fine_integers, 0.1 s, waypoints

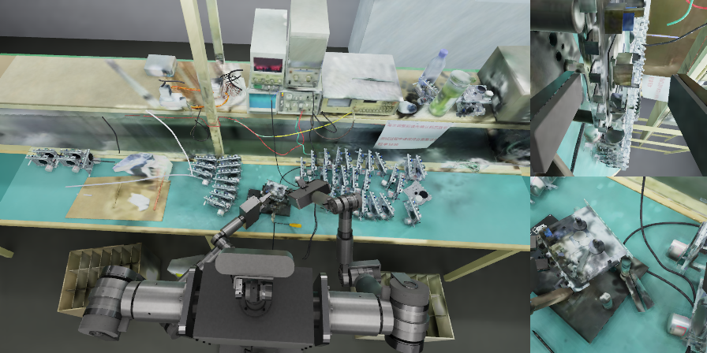R 526 -125 198, 61 40 -69, 55 -83 0, 80. L 520 -6 92, 73 -67 -12, 12 -6 99, 42. Camera -120 -31 1351, 51 3 -86, 6 -100 0
52558,-12473,19760,-25863,-7783,-11075,8000,52012,-642,9152,15698,7291,5920,4193

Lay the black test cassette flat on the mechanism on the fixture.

52655,-12283,20073,-25867,-7748,-11070,8000,51168,96,8933,15758,7287,5759,4176
